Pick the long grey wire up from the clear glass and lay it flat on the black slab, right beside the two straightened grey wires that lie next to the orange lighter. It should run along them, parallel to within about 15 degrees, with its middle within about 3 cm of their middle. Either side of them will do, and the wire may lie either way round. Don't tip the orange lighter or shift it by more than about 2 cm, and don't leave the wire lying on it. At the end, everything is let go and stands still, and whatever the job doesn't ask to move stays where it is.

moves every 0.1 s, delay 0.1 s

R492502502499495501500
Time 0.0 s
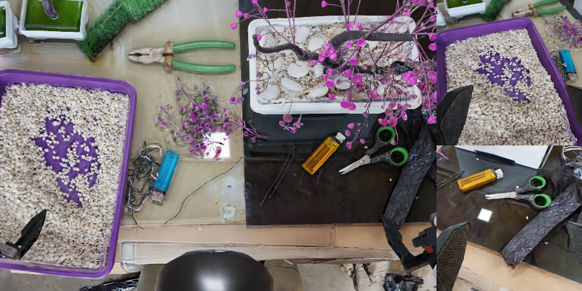C578 R570701269476557578595496532083e570693203 L434681270536559572591494459083e424678207

R484505503499491501500
R470508504499483503489
R459510504498477504489
R444512502499469506487
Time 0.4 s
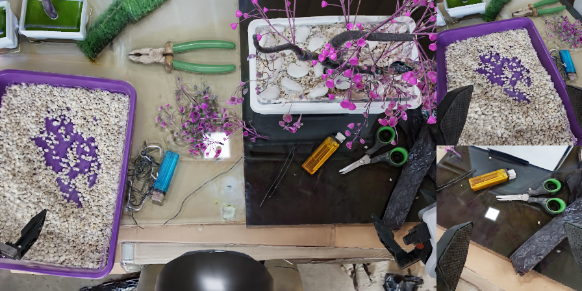C578 R560704271459557571587500550072e571694205 L434681270536559572591494459083e424678207

R434514499499464507493
R429514496501461508490
R427513493502459508493
R428511492503459504489e508502533
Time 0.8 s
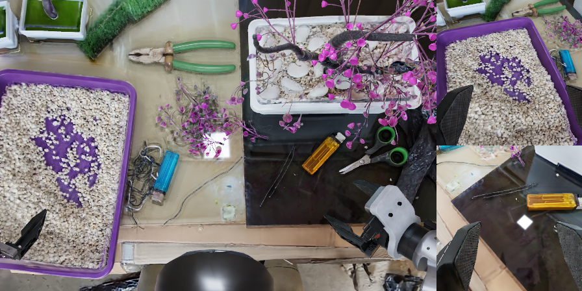C578 R536708271427551546555504583059e573695214 L434681270536559572591494459083e424678207

R430511491503460501492e509499544
R435510490502463495489
R439509489502465492493
R451511489502470485490
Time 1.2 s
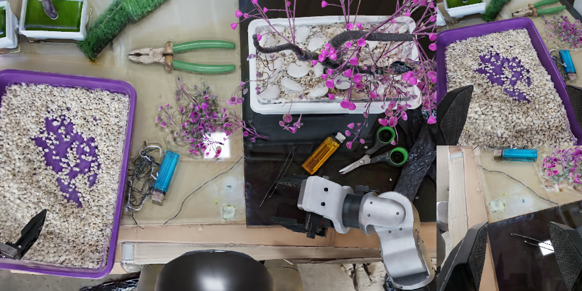C578 R516709271417553517518497598048e574695230 L434681270536559572591494459083e424678207

R460512489502474482493
R469513492503478478489
R474513495505480477492
R478514499506482475491
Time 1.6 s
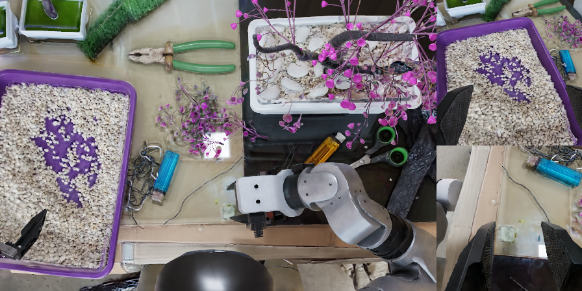C578 R503711269429571496485490598035e567688254 L434681270536559572591494459083e424678207

R480514502507483473494
R481514504509482470500
R482516505510482468500
R486515507511485470500
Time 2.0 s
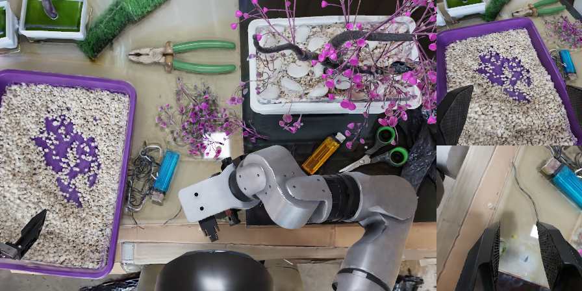C578 R495715270459590490457490590030e552677270 L434681270536559572591494459083e424678207

R489514510511488473500
R494510512511491478500
R494506512511492482500
R496502511510495488500
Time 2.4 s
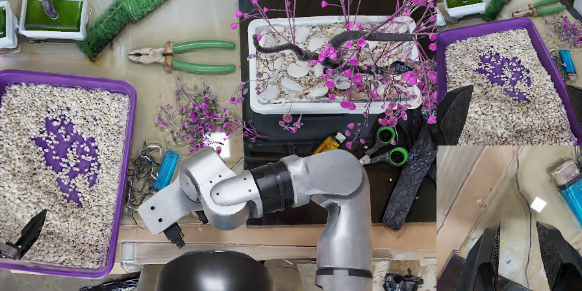C578 R493719273488599497442496581030e536668275 L434681270536559572591494459083e424678207

R497500511509496491500
R497498508506498496500
R497497506504499499500
R497496504
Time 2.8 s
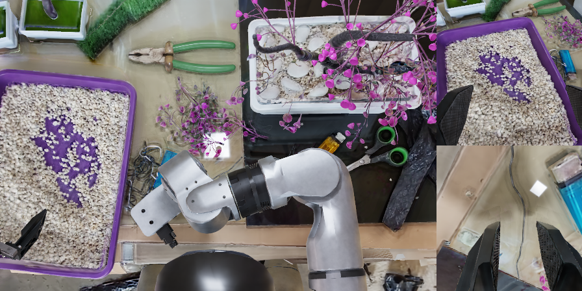C578 R493720275497600502439497579030e530665275 L434681270536559572591494459083e424678207

R496495504
R496495504
R496495503
R497496502
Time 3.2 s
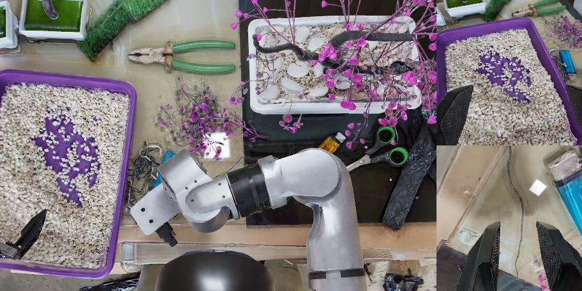C578 R493720275497600503439496579030e530665275 L434681270536559572591494459083e424678207

R498497501
R498498501
hold
hold
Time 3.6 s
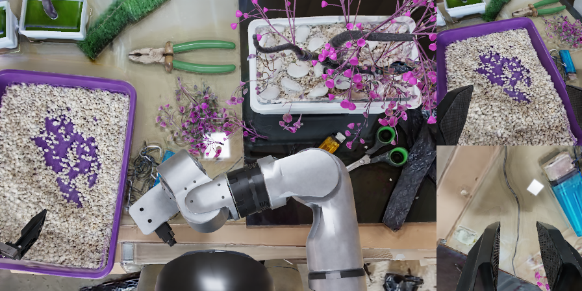C578 R493719276496600504439495579030e530665275 L434681270536559572591494459083e424678207

hold
hold
R501501501500500500483
R501503502500500500483
R502504503500500500490
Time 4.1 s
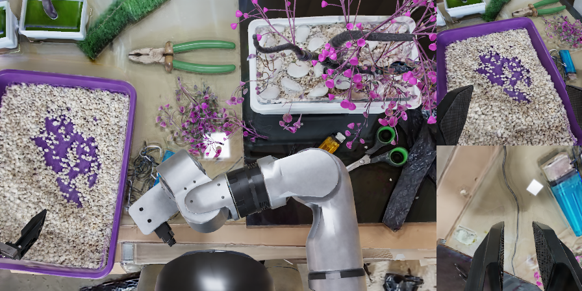C578 R492719276496600504439494579015e530665275 L434681270536559572591494459083e424678207

R503505503
R503506503
R503507503
R503507503
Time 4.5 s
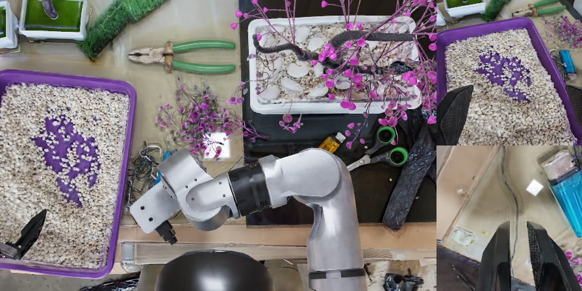C578 R493720277496600504439495579013e531666275 L434681270536559572591494459083e424678207

R503506502
R502506501
R502507501
R502507501
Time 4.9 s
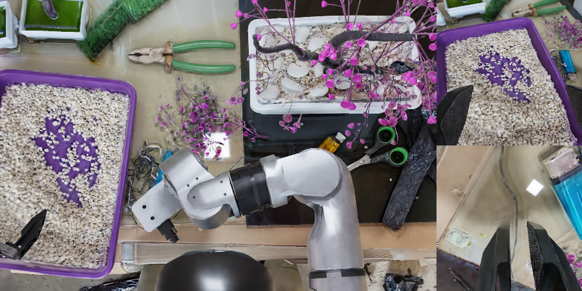C578 R493722277496600504439495579013e531667275 L434681270536559572591494459083e424678207

R501507500
R501507500
R501507500
R502507500
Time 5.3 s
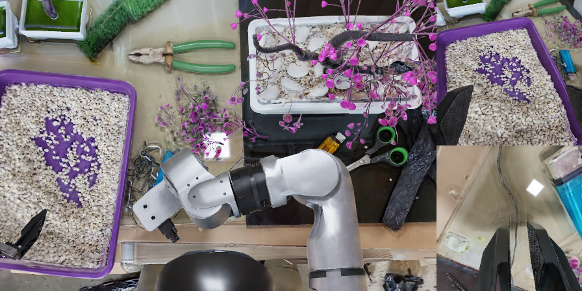C578 R493724277496600504439495579013e531668275 L434681270536559572591494459083e424678207

R501507500
R501507499
R500500500
hold
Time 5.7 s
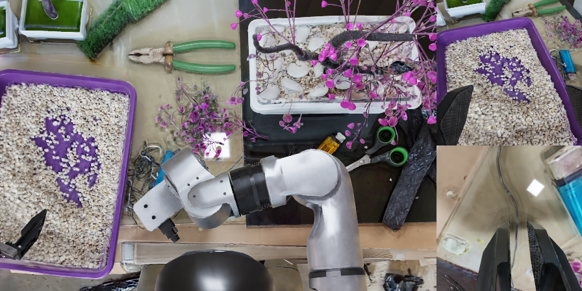C578 R493724277496600504439494579013e531668275 L434681270536559572591494459083e424678207

hold
hold
R501502499500500500487
R501503499500500500487
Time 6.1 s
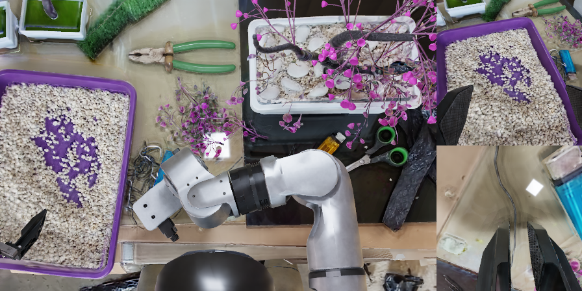C578 R493724278496600504439494579003e531668275 L434681270536559572591494459083e424678207

R501502499
R501502499
R501497499
R501492499
R501482499
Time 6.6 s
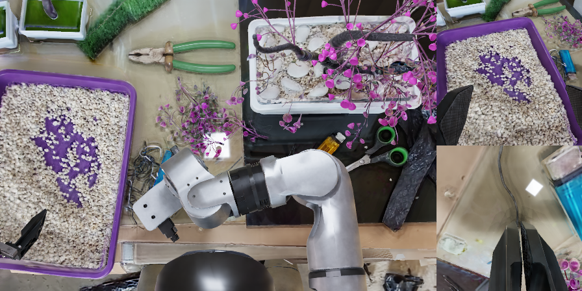C578 R493723278496600505439494579002e531667275 L434681270536559572591494459083e424678207

R500475499
R500482499
R500492498
R500498499
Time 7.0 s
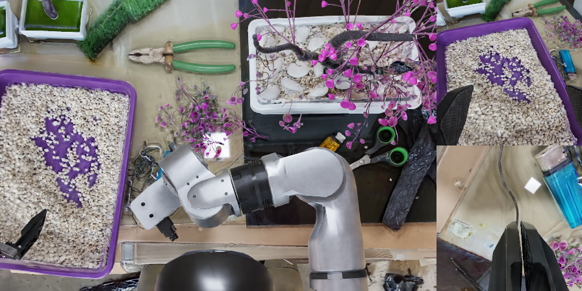C578 R493718278496600505439494579002e531664275 L434681270536559572591494459083e424678207

hold
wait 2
R510498501499498500499
R519497503500495500499
R535497505500488500499
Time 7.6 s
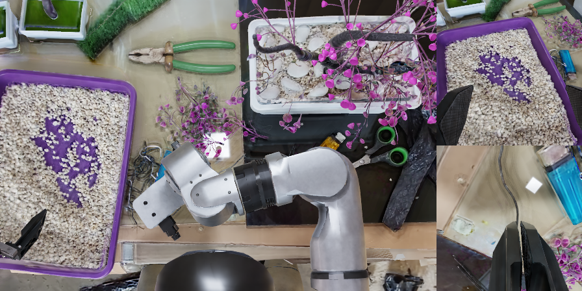C578 R498716279495600504438494578002e538663274 L434681270536559572591494459083e424678207

R545499504499483499499
R548502507499482499499
R542505503499479499499
R534508504499480499499e535492485
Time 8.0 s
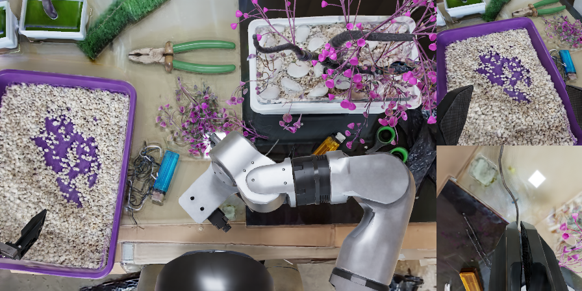C578 R513716282495600503427494568002e552661272 L434681270536559572591494459083e424678207

R529509503499479499499e526492486
R519514501499485500499
R515518501499493500499
R507517501499497500499
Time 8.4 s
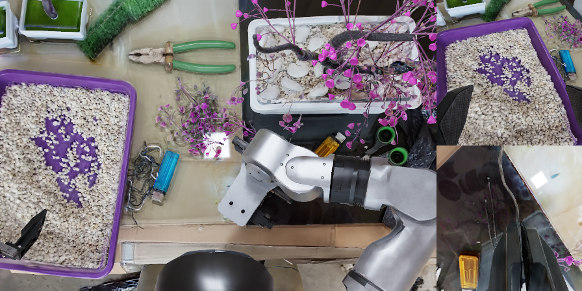C578 R521720283495600501416495554002e560659268 L434681270536559572591494459083e424678207

R504513501
R502509501
R501507500
R501504500
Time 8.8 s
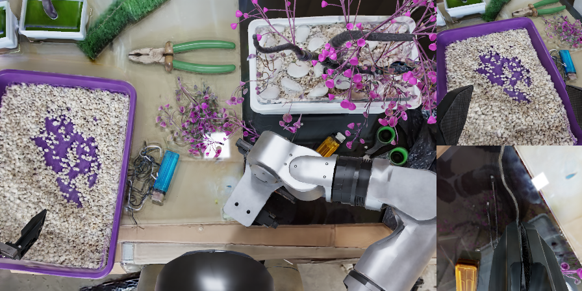C578 R522723283494600501416495553002e561661268 L434681270536559572591494459083e424678207

R500503499
R500502499
R500502499
R501502499
R501502500
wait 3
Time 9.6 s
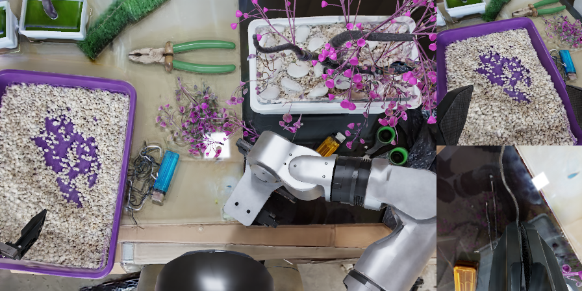C578 R522723283495600501415495553002e561661268 L434681270536559572591494459083e424678207

hold
R500501499500500500514
R500500499500500500510
R500498499500500500506
R501496499
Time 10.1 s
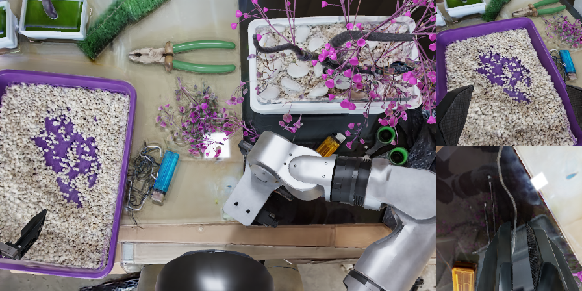C578 R522724283494600501415494553011e561661268 L434681270536559572591494459083e424678207

R500489499
R498482499
R494474494501500500531
R491470489500500500531
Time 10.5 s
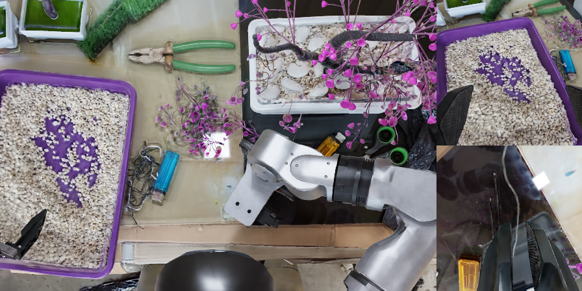C578 R522719283495600501415495553023e561659267 L434681270536559572591494459083e424678207

R489472485500500501540
R489476483500500501528
R491483485500500501516e494483498
R493489489e494484498
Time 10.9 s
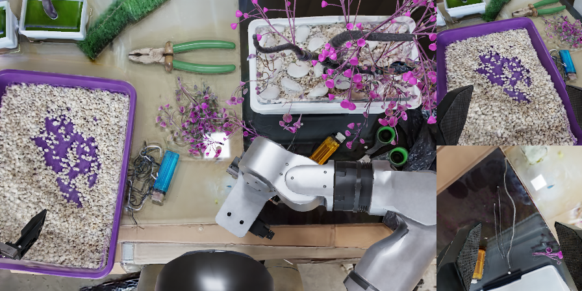C578 R518710278495600502415495552065e559654267 L434681270536559572591494459083e424678207

R497496494
R500500496
hold
hold
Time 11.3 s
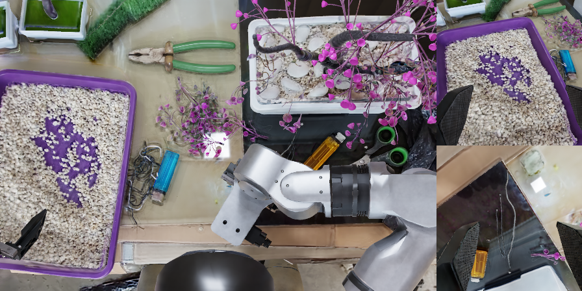C578 R518709276495600501415496552066e558651267 L434681270536559572591494459083e424678207

hold
hold
hold
hold
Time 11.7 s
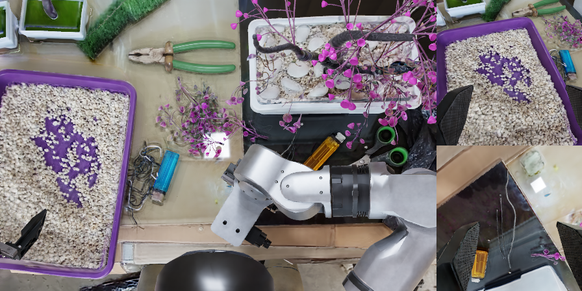C578 R518709276495600501415495552066e558651267 L434681270536559572591494459083e424678207

hold
hold
hold
hold
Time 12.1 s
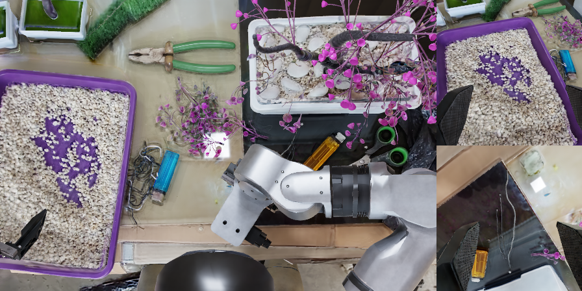C578 R518709276495600501415495552066e558651267 L434681270536559572591494459083e424678207

hold
hold
hold
hold
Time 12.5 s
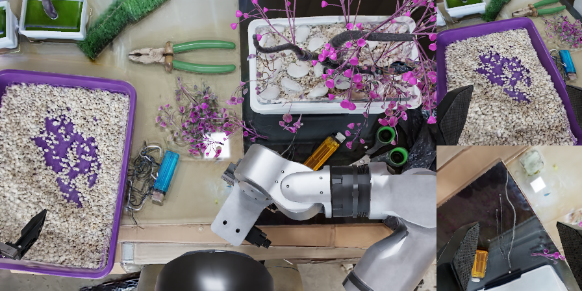C578 R518709276495600501415495552066e558651267 L434681270536559572591494459083e424678208

hold
hold
hold
hold
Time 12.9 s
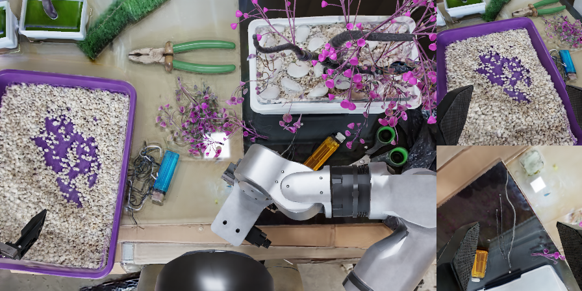C578 R518709276495600501415495552066e558651267 L434681270536559572591494459083e424678208

done
